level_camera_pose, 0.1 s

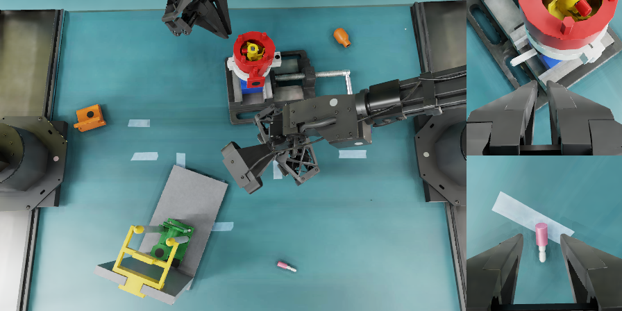R 85 646 149, 0 100 0, -54 0 84, 29. L -26 538 371, 55 76 -34, -49 -3 -87, 7. Camera 673, -2 97 23, 100 2 0
R521662287500600500446500584029 L494634343555576466451497413007

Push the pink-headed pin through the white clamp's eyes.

R521663287500600500445500584030 L494634343555576465451496413007
